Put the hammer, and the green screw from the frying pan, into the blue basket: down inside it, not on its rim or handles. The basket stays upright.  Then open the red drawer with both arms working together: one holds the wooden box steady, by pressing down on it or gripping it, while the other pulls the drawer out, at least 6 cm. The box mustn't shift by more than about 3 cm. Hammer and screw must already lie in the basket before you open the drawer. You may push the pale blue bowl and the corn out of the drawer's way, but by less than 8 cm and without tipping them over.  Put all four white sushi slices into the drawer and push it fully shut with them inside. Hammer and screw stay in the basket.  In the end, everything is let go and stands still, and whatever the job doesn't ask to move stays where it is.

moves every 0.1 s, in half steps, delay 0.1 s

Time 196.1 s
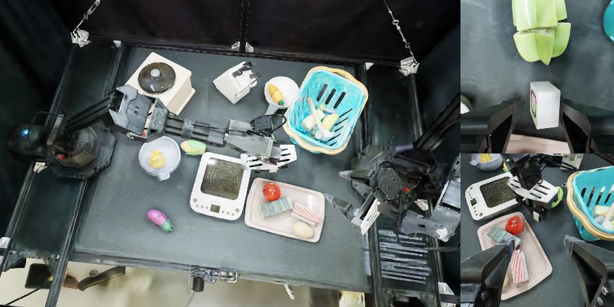C570 R568673295433551555564501577060 L539718320520597516403522488022

L498504500500500502479
L498502502500500502479
L498502500500500502479
L498474500
L498446500
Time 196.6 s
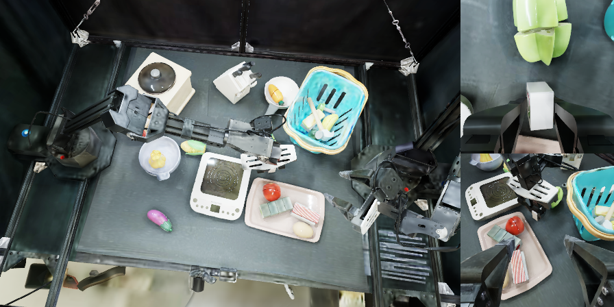C570 R568673295433551555564501577060 L539718320519597516403521488022

L504414498500504500490
L508386497498508498490
L494368502498512500490
L476366508496516502490
L455398515496516502490
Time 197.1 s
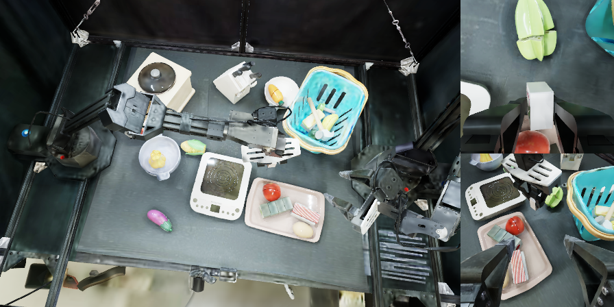C570 R568673295433551555564501577060 L536701321514598515401515495022

L439432520496516500490
L426460523496514502490
L422476524498512502490
L421482522498512502490
L423482522498512502490
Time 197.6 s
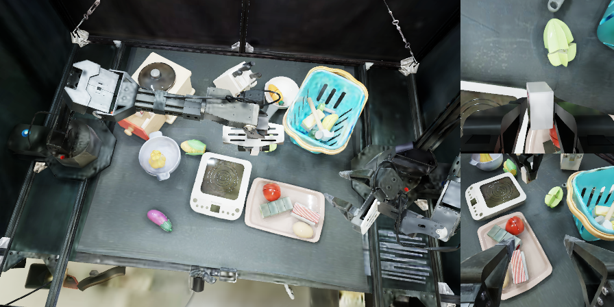C570 R568673295433551555564501577060 L521693326512599511401511506022

L422484524498512504490
L420486524496512504490
L445490514498508502490
L445490516498508502490
L433492515498510504490
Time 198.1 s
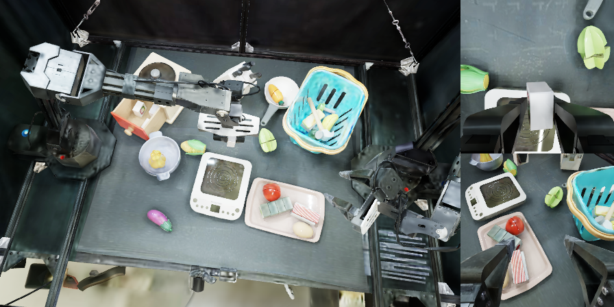C570 R568673295433551555564501577060 L506691330509599509401508514022

L421492522498512504490
L447492516498508502490
L445494516498508504490
L433498517498510506490
L423496522498512506490
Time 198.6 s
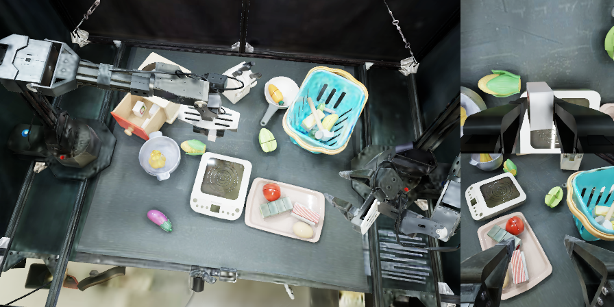C570 R568673295433551555564501577060 L492690334506600508402504522022

L447498516498508504490
L445498516498508504490
L433500517496510504490
L421496522496510506490
L445502516498506504490
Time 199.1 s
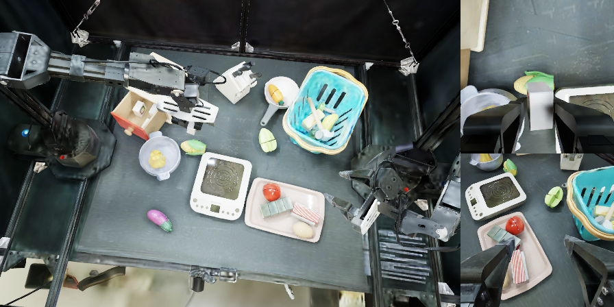C570 R568673295433551555564501577060 L477688339504600506404502530022

L445502514498508506490
L435502515499512508490
L421502522497512508490
L443504516496506506490
L443506514498506506490
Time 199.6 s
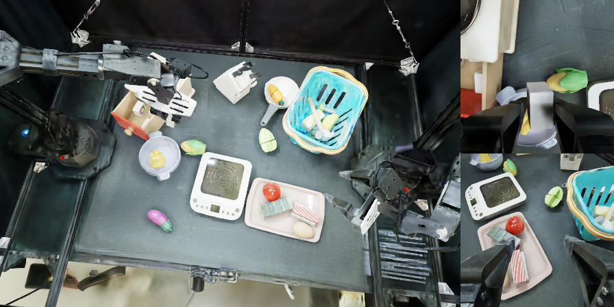C570 R568673295433551555564501577060 L464687344501600505407499536022

L433506515497510508490
L421504522497512510490
L445506516499506508490
L443506514499506508490
L433504515497510508490
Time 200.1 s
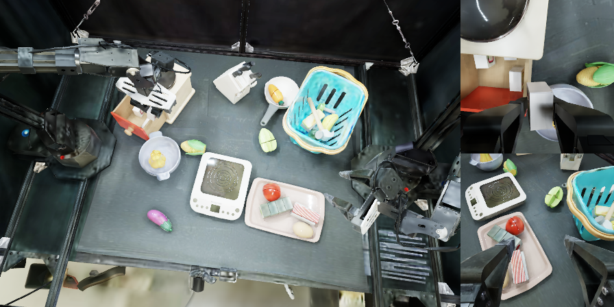C570 R568673295433551555564501577060 L451686347499600504410497543022

L425504521497510508490
L447506516497506508490
L459510511497506508490
L460512507497506508490
L461510509497506508490
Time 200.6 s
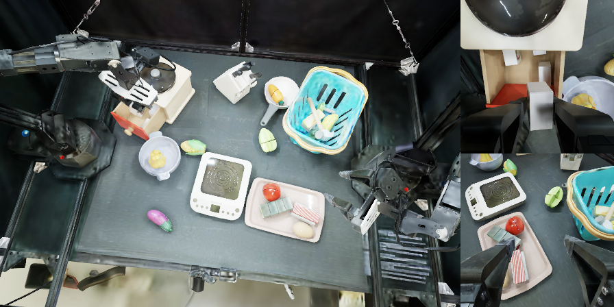C570 R568673295433551555564501577060 L439685351496600503413495549022

L467510508498506506490
L472510506498504506490
L484510503498502506490
L488514503498502506490
L488518501496502504490
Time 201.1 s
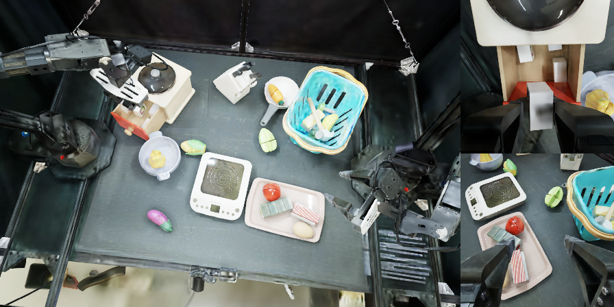C570 R568673295433551555564501577060 L434686353494600503415493552022

L488520503
L490520503
L492520501
L494518500
L496514498
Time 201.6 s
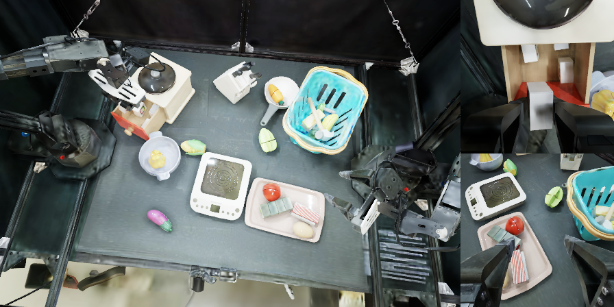C570 R568673295433551555564501577060 L432688353494600503415494552022

L498510498
L500510496
L500508498
L498510498
L498510498
L500508498
L500508498
L500508498
L500508498
L500508498
L500508496
L500508498
L504526500498498506490
L512544499499498508490
L506564500499498508490
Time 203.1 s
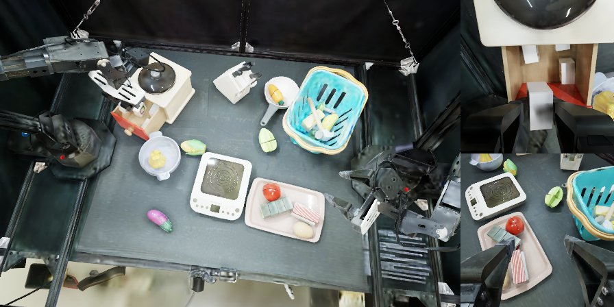C570 R568673295433551555564501577060 L432690354494600504414493551022

L500572498498500506490
L498554498
L496548496
L496548496
L494548496
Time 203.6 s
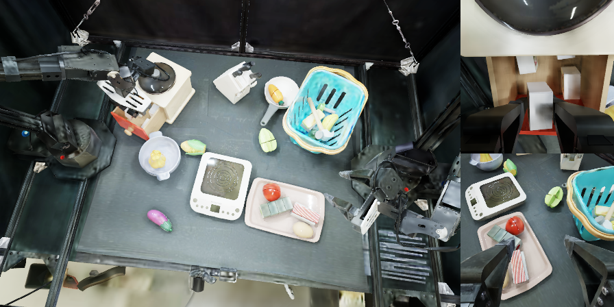C570 R568673295433551555564501577060 L433701354493600504415492552022

L496534496
L494530496
L494530496
L494530496
L494524498
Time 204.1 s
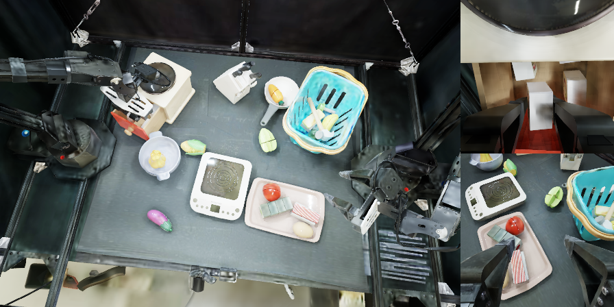C570 R568673295433551555564501577060 L432706354493600504415492552022

L494522498
L494522496496498504490
L494524496
L492526497496498504490
L494520496
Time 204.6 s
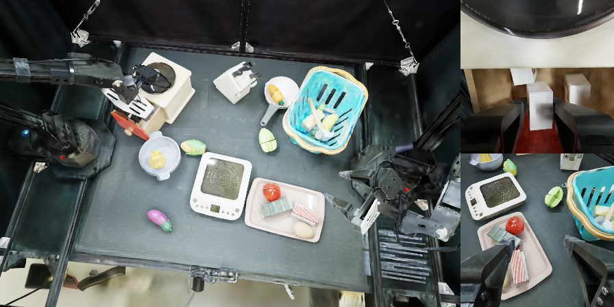C570 R568673295433551555564501577060 L432709354494600504415493552022

L494514496
L496510496
L494510496
L494512496
L496512494
L494510494
L494510494
L494510494496500506490
L494510494496500506490
L494510494
L494510496
L496508496
L496508496
L496508496
L496508496
L496508496
L496508496
L496508496
L496508496
L496508496
L496510496498498504514
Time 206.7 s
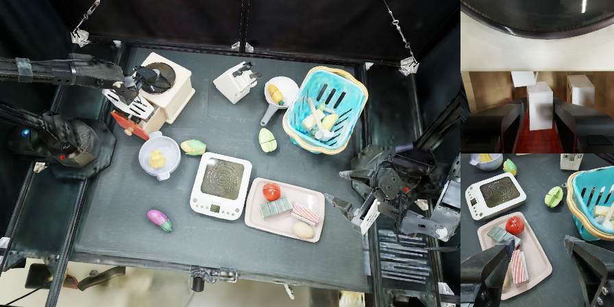C570 R568673295433551555564501577060 L432710354493600503415492551022

L498508496498500502509
L498506498498500502507
L498504496
L498504496
L498504498
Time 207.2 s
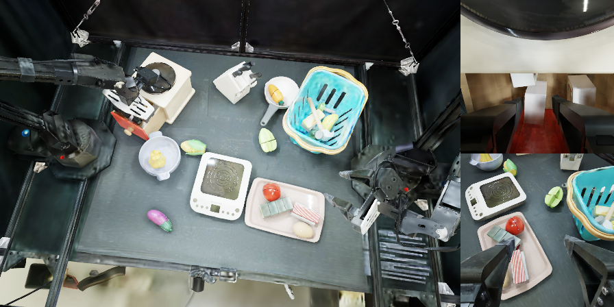C570 R568673295433551555564501577060 L432710354492600503415492551031

L500470498
L504438498
L508406495504500500519
L511390491506500500519
L511408479522506502511
L506430471536510505500
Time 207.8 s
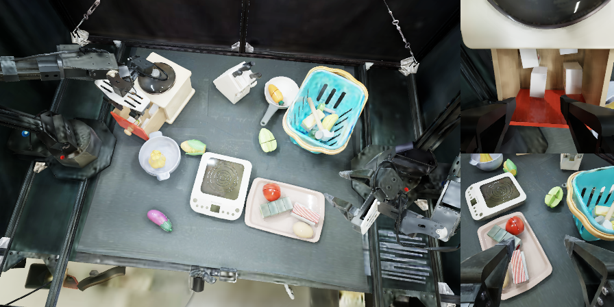C570 R568673295433551555564501577060 L431693353489599507414487549049

L503454460543516507500
L501464454547516507500
L499482452547516507500
L499496452547516507500
L497518460547516509500
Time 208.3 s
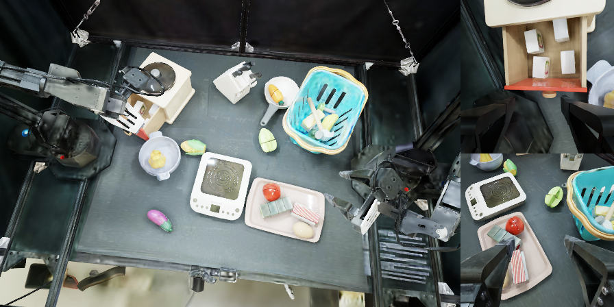C570 R568673295433551555564501577060 L431687342488591540420467550049

L493534464547514511500
L495526480533510510500
L493528492529508508500
L494530500525506506500
L494530498525508506500
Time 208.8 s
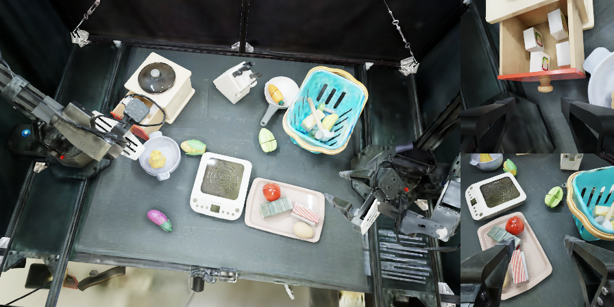C570 R568673295433551555564501577060 L430693337487578562425451545049

L494526498520506505500
L494522504514504501500
L495518508508502501500
L497514512
L497512512
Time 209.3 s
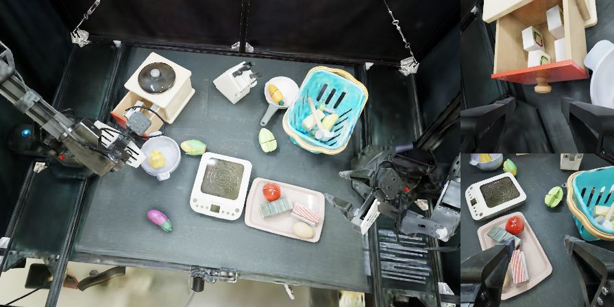C570 R568673295433551555564501577060 L430697337487572568427447543049

L495512512
L495512514
L495508510
L497504508
L496502506
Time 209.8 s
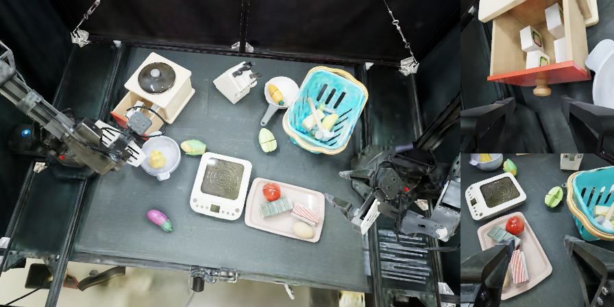C570 R568673295433551555564501577060 L429699338487572568428446544049

L496502506
L496502506
L496502504
L496502504
L496500506
L496500504
L496500504
L496500504
L496502504
L496502506
L496502506
L496500504
L496500506
L493510517494496504500
L490520529485492509500
L497522536488490507500
L506518534496494504500
L517514541
